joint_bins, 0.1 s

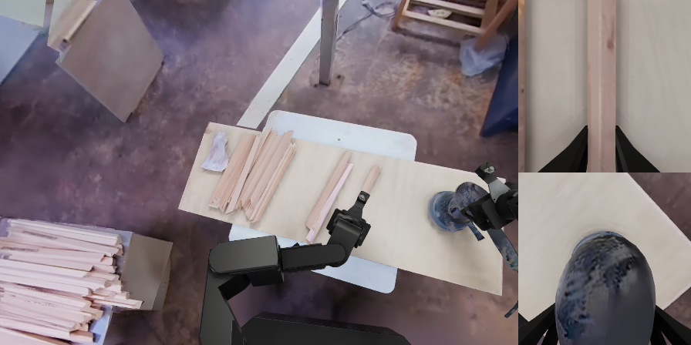R joints -89 55 91 -74 -92 16 71, 653 -345 133, 24 20 -95, 57 -82 -3, 70. L joints 68 -9 -86 87 68 53 -65, 615 -54 14, 37 -17 -91, -41 -91 0, 21. Torso joints 300. Base. Camera 425 56 952, 33 18 -93, 10 -98 -15

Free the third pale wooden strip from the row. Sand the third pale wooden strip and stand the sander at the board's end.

128 128 128 128 128 129 126 77 128 128 128 128 128 128 128 12 128 128 128 128
